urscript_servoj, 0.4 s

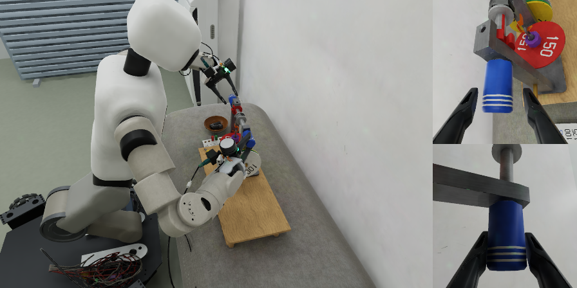R joints -38 -55 52 -15 -53 -19 2, 305 -93 259, 67 72 16, -25 2 97, 31. L joints -70 64 -64 -4 -20 -38 -11, 314 135 268, 33 -79 -52, -81 5 -58, 45. Camera 41 -712 827, 19 73 -66, 97 -25 0
servoj([-0.6610, -0.9589, 0.9098, -0.2681, -0.9247, -0.3233, 0.0326]) # right
rq_move(79) # right
servoj([-1.2265, 1.1235, -1.1224, -0.0733, -0.3500, -0.6654, -0.1971]) # left
rq_move(2) # left

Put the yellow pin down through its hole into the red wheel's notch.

servoj([-0.6936, -1.0161, 0.8922, -0.3683, -0.6742, -0.1119, 0.0064]) # right
rq_move(255) # right
servoj([-1.2544, 1.1987, -1.1759, -0.1217, -0.3278, -0.5966, -0.2499]) # left
rq_move(0) # left
